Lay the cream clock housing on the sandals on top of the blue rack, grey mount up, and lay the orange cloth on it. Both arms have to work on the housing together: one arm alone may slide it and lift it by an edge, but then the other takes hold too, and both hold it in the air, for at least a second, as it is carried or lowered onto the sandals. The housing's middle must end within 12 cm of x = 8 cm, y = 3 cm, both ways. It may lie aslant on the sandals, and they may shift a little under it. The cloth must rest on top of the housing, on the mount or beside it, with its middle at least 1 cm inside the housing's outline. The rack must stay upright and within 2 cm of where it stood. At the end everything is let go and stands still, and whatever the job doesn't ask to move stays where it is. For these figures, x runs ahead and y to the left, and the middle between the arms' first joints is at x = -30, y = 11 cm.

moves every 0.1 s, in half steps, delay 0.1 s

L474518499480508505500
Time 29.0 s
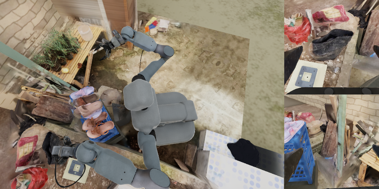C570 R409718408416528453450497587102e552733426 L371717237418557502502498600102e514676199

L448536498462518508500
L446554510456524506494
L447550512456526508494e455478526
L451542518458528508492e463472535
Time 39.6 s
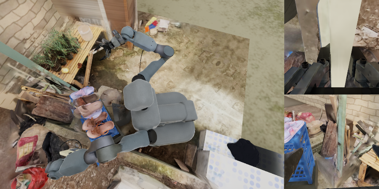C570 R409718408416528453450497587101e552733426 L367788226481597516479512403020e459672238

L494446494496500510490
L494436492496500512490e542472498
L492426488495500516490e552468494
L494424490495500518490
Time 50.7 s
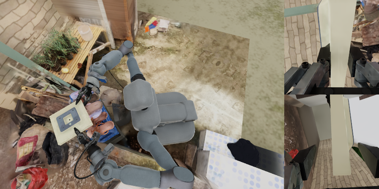C570 R402699299472487405491402516054e467739444 L404694268428518567511598487020e548686201

R500500498500500500460
R500502498500500500464
R502500500500500500476
R502500500500500500481
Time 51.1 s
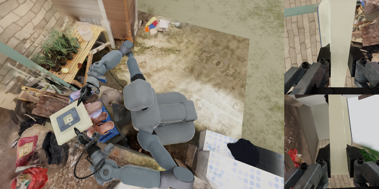C570 R402699299472487405491402516020e467739444 L404694268428518567511598487020e548686201

R502500498500500500481
R502500498500500500481
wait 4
R510506504 L506506506
R516512511502500502490 L512512510
R521522515 L517522517502502502490e505542466
R527528517504502502490 L521530519e504554454
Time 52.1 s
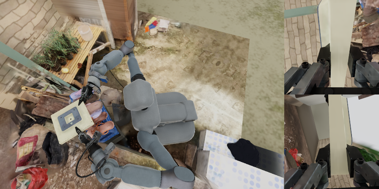C570 R404701301471487405492402516020e472740446 L406696270428516568510599487020e549689199

R531534521 L525536523504504502490
R533534523504502502490 L527538523
R531538521504502502490 L527540523504504500490
R531536519504504502490 L525540521e507540478
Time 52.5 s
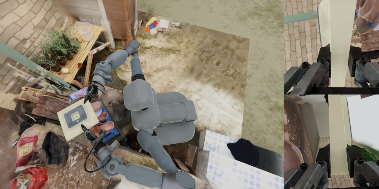C570 R410707306470489405494401513020e483742448 L411703274430514570509599489020e551698193

R527538517506504500490 L521542517504502502490e503542476
R523536515 L517538517504504502490
R520536511504502502490 L514538513
R518534509 L512536510502502500490
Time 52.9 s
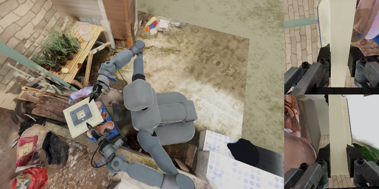C570 R414713310467491406496401511020e493743449 L415710277431511572507599491020e552704190

R514528505504502500490 L508532506502502502490
R510524502 L506528504502502500490
R506514500 L502516502502502500530
R504508500 L502508500500500500530e496510492
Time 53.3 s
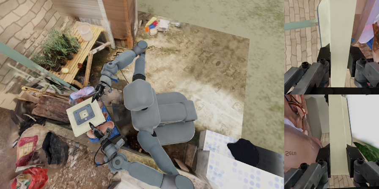C570 R416717310466493406496401509020e498743449 L416715278432509573506600493023e552706189

R502504500 L500504500500500500526
L500504500500500498509
L498506498
L498506498
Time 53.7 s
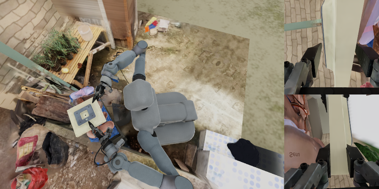C570 R416718310466493406496400509020e499743449 L416714279433508573506600494049e553707189

L498506498
L498506498
L492504460498484500500
L485502419498470500500
L472496407498464500500
L460494408500464500500
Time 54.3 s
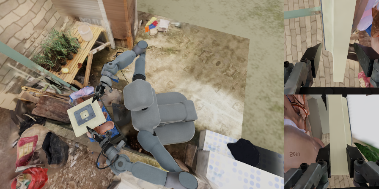C570 R416718310466493406496401509020e499743449 L413714266421509561507600494049e558705194

R504504502510498508490 L443492420500466500500
R508508506517496515490 L427490427500468498500
R510504508523494519490 L423492435498472498500
R510504508525492521490 L422492437498472500500
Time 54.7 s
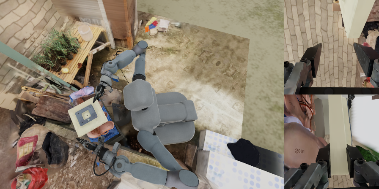C570 R418720311469501405503400498020e498744449 L399712250409509541508600496049e556700196

R512500506525492521490 L453496464500484500500e466468497
R512502506523494521490 L486502493e488482506
R512504504521494519490 L498504500
R510506504519494517490
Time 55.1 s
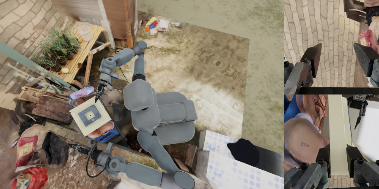C570 R420721313473513404518403482020e495744449 L393711246406509534508600497049e551696195

R508506502518496513490
R508506500514496509490
R508506500510498506490
R506506500508498504490
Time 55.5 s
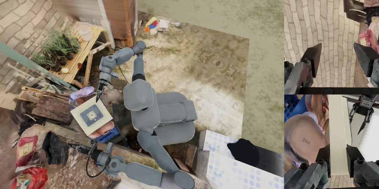C570 R421721313474519405525407475020e493744449 L393711246407509534508600497049e551696195

R504506498506498502490
R504506498
R504506498
R504506498
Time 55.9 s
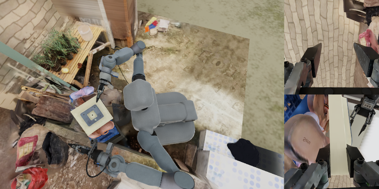C570 R422722313474520405526407473020e492744449 L393711246406509534508600497049e551696195

R504506498
R504506498
R502506498
R502506498
R502504498
R502504498
R502504498
R502504498
R502504498
R502504500
R502504500
R502504500
R502504500
R502504500
R502504498500500500535
R502504498500500500535
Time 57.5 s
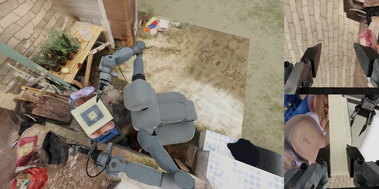C570 R422723313475521406526408472024e492744449 L393711246406509534508600497049e551696195

R498498500498500500530
R492492504498502500511
R492490504
R492488504
